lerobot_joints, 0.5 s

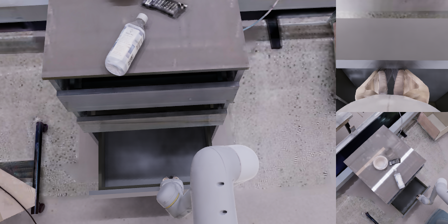R joints 1 74 40 112 -126 53 -48, 477 -74 -602, 45 -2 -89, 2 100 -1, 0. Camera 225 -42 830, 37 -3 -93, -8 -100 0
{"j1.pos": 0.8, "j2.pos": 74.3, "j3.pos": 39.6, "j4.pos": 112.1, "j5.pos": -126.2, "j6.pos": 52.6, "j7.pos": -48.1, "grip.pos": 0}

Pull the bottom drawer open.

{"j1.pos": -2.1, "j2.pos": 76.5, "j3.pos": 44.1, "j4.pos": 118.6, "j5.pos": -128.5, "j6.pos": 59.4, "j7.pos": -46.1, "grip.pos": 0}
